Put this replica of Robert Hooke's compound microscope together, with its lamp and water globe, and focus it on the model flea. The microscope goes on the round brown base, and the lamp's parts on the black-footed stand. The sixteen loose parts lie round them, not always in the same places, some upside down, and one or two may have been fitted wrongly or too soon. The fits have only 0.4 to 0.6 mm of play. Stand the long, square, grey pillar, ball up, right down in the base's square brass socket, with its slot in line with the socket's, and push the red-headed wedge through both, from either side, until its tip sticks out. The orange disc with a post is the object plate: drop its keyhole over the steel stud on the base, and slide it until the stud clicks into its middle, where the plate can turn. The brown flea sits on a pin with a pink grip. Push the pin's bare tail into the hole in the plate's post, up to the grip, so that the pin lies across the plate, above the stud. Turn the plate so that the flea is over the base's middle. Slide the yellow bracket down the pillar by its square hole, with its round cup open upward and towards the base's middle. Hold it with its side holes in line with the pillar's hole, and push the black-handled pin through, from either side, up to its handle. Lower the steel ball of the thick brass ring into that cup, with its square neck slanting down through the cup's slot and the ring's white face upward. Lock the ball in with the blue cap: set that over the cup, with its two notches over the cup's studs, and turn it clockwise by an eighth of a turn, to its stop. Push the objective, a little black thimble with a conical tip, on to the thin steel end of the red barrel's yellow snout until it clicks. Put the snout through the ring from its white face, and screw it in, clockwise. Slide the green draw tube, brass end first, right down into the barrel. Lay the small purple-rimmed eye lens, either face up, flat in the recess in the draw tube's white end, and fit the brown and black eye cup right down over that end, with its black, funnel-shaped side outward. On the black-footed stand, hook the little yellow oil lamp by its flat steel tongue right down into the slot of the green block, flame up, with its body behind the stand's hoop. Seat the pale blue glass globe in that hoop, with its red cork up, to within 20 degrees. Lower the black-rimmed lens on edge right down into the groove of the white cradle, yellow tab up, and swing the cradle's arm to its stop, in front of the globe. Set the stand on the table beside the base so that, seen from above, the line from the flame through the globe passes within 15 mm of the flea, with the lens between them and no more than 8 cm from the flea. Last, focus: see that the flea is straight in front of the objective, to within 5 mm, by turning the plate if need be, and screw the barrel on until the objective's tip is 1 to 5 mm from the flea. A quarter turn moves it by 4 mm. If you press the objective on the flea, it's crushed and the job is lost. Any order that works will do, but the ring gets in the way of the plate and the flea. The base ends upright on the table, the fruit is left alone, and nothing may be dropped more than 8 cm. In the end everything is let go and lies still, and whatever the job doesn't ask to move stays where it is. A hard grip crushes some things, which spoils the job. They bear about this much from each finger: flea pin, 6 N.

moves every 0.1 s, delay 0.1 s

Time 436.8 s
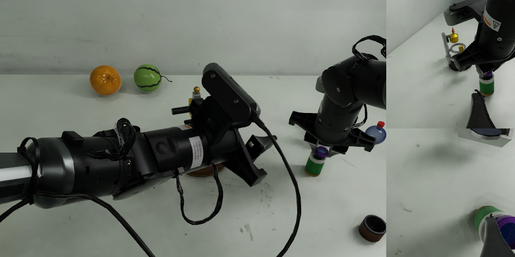C542 R569617362517594530587500450023 L530582338575532557554520418042

R497498499 L518518472496503507500
R499498499 L522521465495505508500
L516518473496504506500
L514519472496504507500
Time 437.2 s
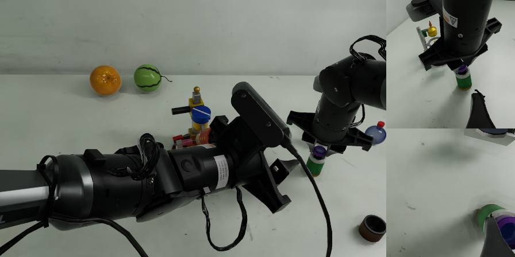C542 R567617363516594530587501451023 L537586328576539552548521415042

L513519471496504507500
L514520467496505508500
L512518471496505507500
L509516475496504506500
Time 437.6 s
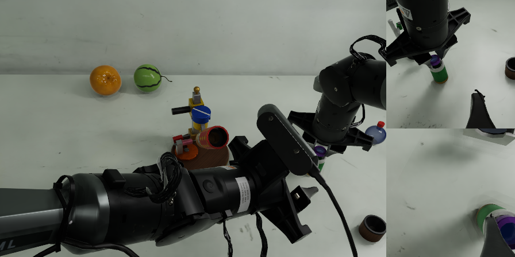C542 R568617362517594530587500451023 L542589321576544548544521412042

L506514479497503505500
L505512482497503504500
L504512484498503504500
L503511486498502504500
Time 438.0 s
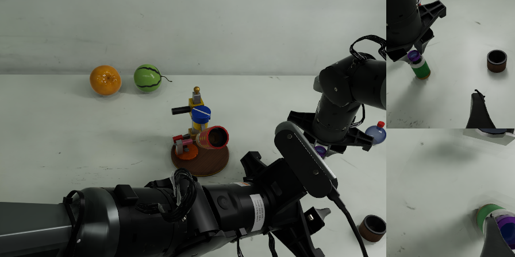C542 R568617362517594530587500451023 L544592315576548544540520410042

L502511487498502504500
L502510488498502504500
L502510489498502503500
L502509489498502503500
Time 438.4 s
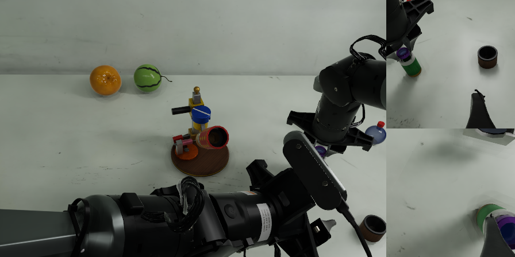C542 R568617362517594530587500451023 L545593312575550542538520409042

L501508492499502503500
L500506494
L499506496
L499505496
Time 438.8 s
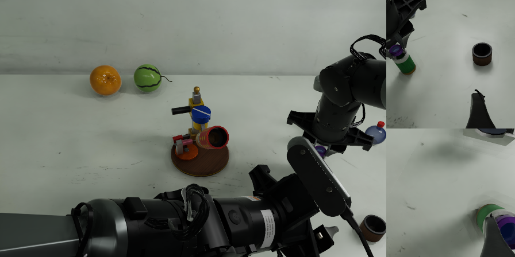C542 R568616362517594530587500451023 L546594310575552541537519409042

L499504497
L499504497
L499504497
L499503497
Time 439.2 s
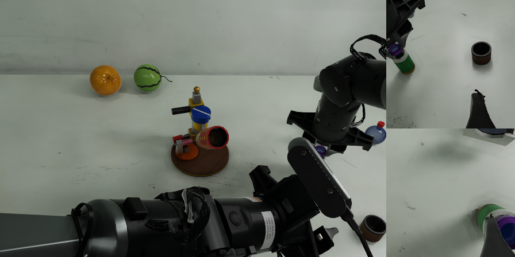C542 R568616362517594530587500451023 L546594310575552541536519409042

L499503498
hold
hold
hold
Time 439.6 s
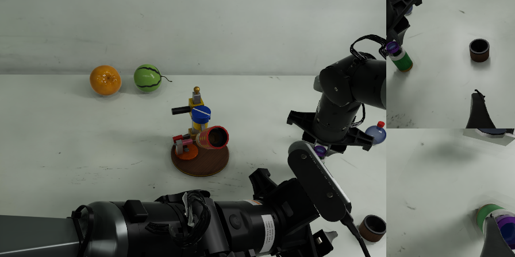C542 R568616362517594530587500451023 L546595309575553540535520409042

hold
R500500500505500501490
R500500500509500501490
R499501500514500502490
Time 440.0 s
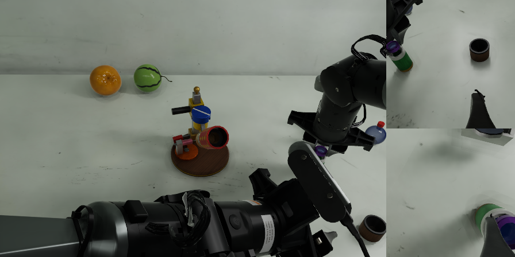C542 R568616362517593533587502451023 L546595309575553540535520409042

R498502501516500502490
R497502502517500503490
R497501502517500503490
R497501502517499503490
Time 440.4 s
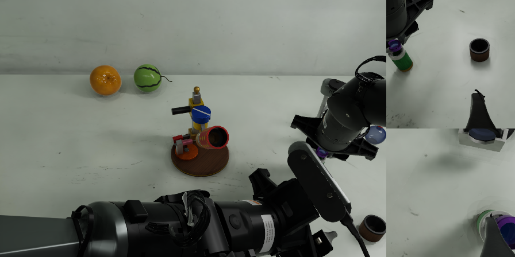C542 R568616362516587546586510451023 L546595309575553540535520409042

R497501501516499503490
R497503501511499502490
R496505501506499502490
R496506501
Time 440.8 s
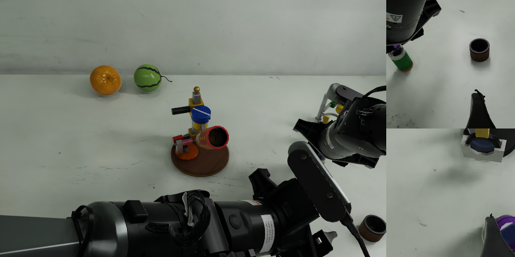C542 R569616362515578560586520453023 L546595309575553540535520409042

R497508499
R497509498
R498509497
R498509496
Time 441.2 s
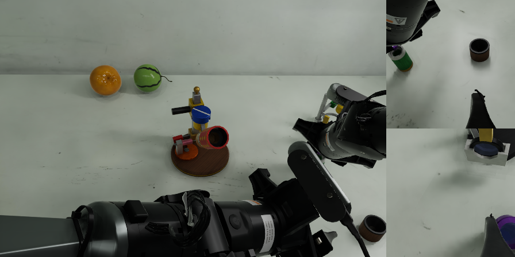C542 R568615363515577562586521453023 L546595309575553540535520409042

R498509495
R498508494
R498508494
R498506495
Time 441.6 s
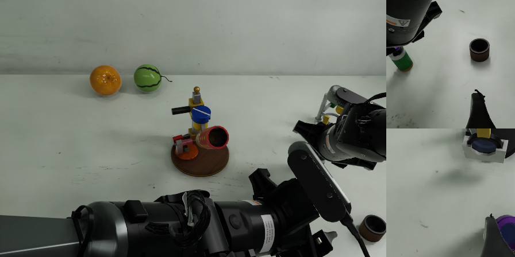C542 R569616362515578561586520453023 L546595309575553540535520409042

R497505497
R497504497
R497504497
R498504498
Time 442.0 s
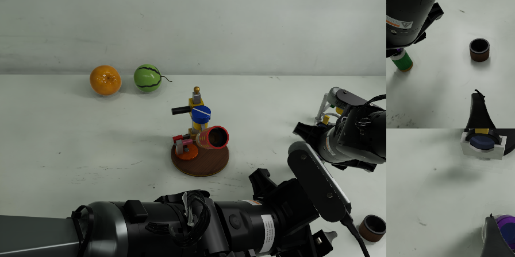C542 R568617362515578561586520453023 L546595309575553540535520409042

R498503498
R499503499
R500502499
hold
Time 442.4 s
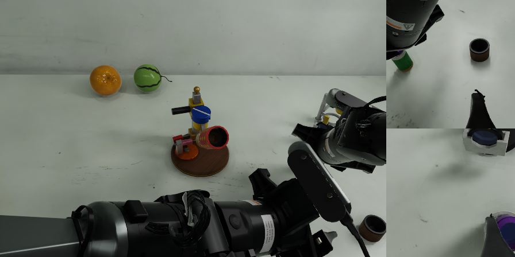C542 R568617361514578561586521454023 L546595309575553540535520409042

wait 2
R501501500496500499490
R502501501492500499490
R502501502489501499490
R502503501487501499490
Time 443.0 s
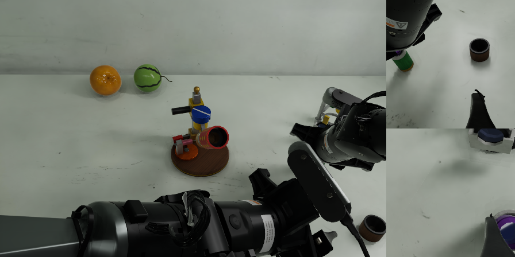C542 R567617362512580559587519455023 L546595309575553540535520409042

R504504500487502498490
R505504499487502498490
R505504499487502498490
R504504500487501498490
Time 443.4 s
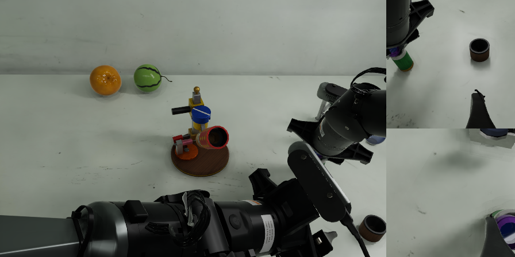C542 R567618362515587546587510453023 L546595309575553540535520409042

R503504500486501499490
R503504500485501499490
R503504499489502499490
R503504498493502500490
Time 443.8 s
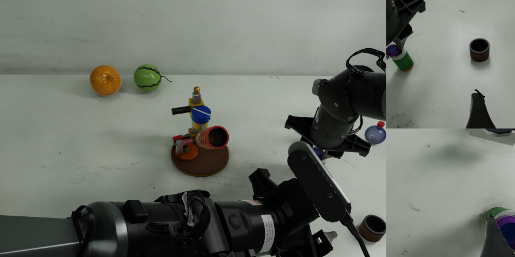C542 R567618362517592536588503452023 L546595309575553540535520409042

R503504498496502500490
R503504499
R502504500
R502503500
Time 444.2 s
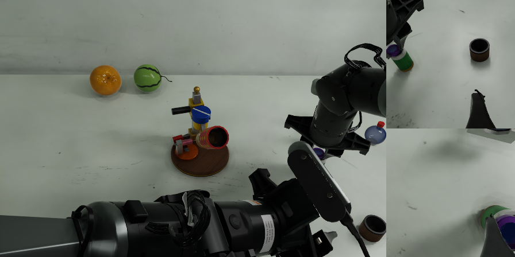C542 R567618362517593533588501452023 L546595309575553540535520409042

R502503499
R502503499
R502503499
R502503499
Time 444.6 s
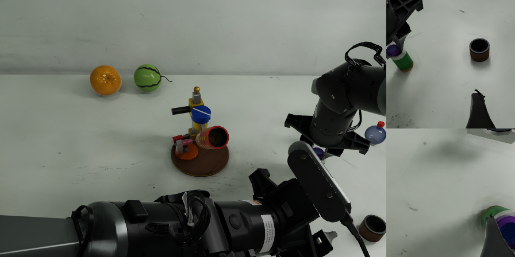C542 R567618363517593533587501451023 L546595309575553540535520409042

R502502499
R502502499
R501502499
R501502499
R501502499
R501502499
R501502499
R501502499
R501502499
R501502499
R501502499
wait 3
R500499500
R499497501501499500490
R499494502
R499492503
R500492502
R500492501
R499492500501500501490
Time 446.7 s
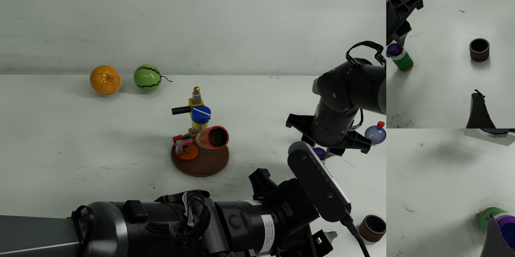C542 R568618363518593532587500451023 L546595309575553540535520409042

R498491499
R498491499
R498491499
R498491499
R498491499
R497492500
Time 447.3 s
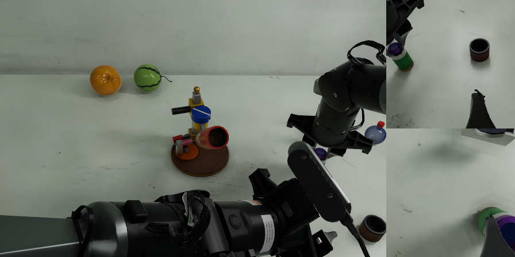C542 R568618362518593531587500451023 L546595309575553540535520409042

R496492502
R496492503
R496493503
R497496503
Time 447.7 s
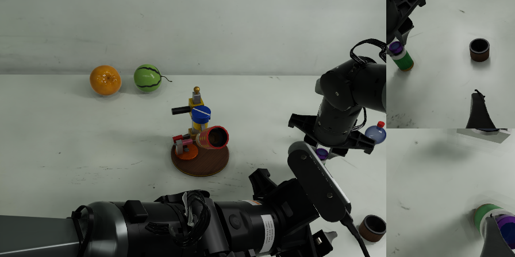C542 R568617362518594531587500450023 L546595309575553540535520409042

R498498502
R499499502
R499499502
R499499502
R499499502
R499499501
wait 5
R498500501505500500490
R498500502510500501490
R499500501514500502490
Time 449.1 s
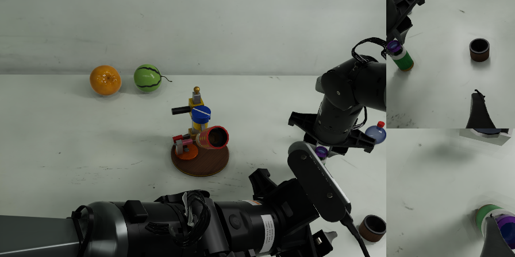C542 R568616362517593533587502451023 L546595309575553540535520409042

R501501501515500501490
R501501500516500501490
R501501500516500501490
R500500500516500502490
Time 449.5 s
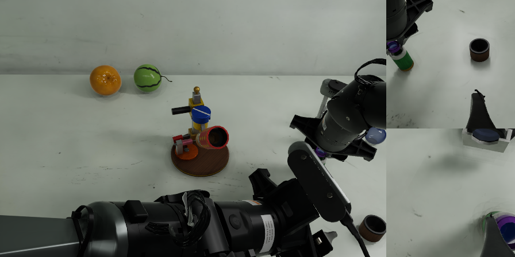C542 R568616362515586548586512451023 L546595309575553540535520409042

R500500500515500502490
R500501500510499501490
R500501500505499500490
hold
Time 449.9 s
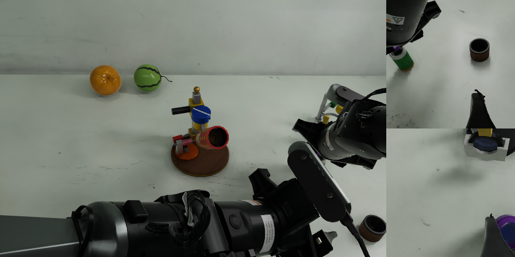C542 R568616362514578561586521453023 L546595309575553540535520409042

R501502498
R501502497
R501503497
R500502498
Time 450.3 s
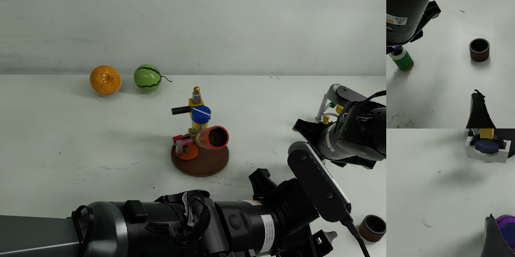C542 R568616362514578561586522453023 L546595309575553540535520409042

hold
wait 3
R501502500
R501504500
R501505501
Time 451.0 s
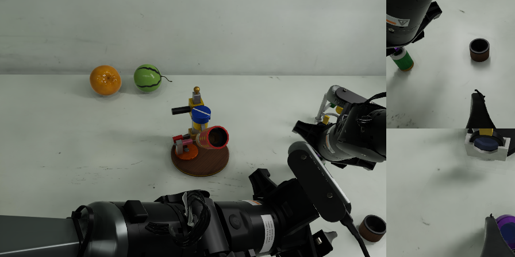C542 R568616362514578561586521454023 L546595309575553540535520409042

R502506501
R502507501
R502507500
R502506500
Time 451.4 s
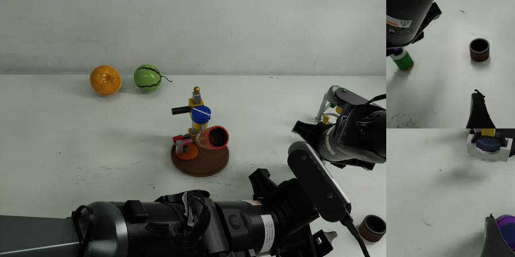C542 R568616362513577562586522455023 L546595309575553540535520409042

R502506500
R502506500
R501504500
R501502500
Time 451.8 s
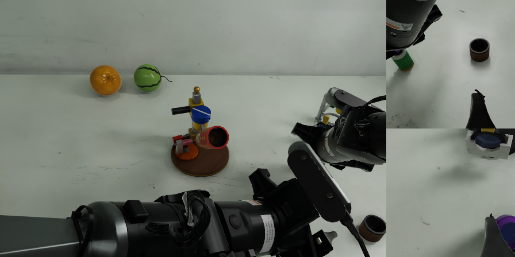C542 R568617362514578562586521454023 L546595309575553540535520409042

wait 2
R500500499
R500500498
R500500497
R500501496
R500501496
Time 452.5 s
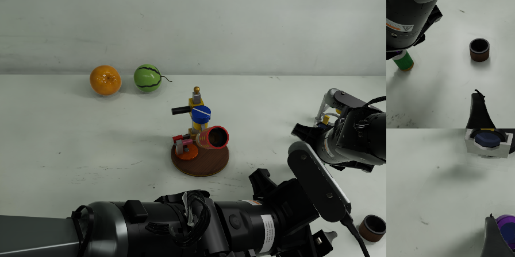C542 R568618362514578562587521455023 L546595309575553540535520409042

R500501496
R500500496
R500500496
R500501497
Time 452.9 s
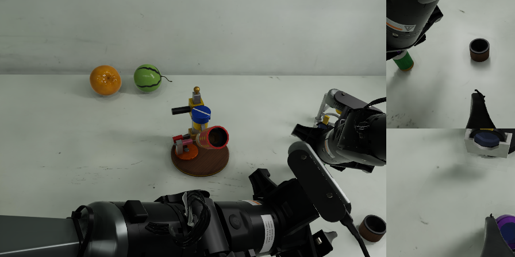C542 R568618362514577562587521455023 L546595309575553540535520409042

R500501497
R500500497
R500501498
hold
hold
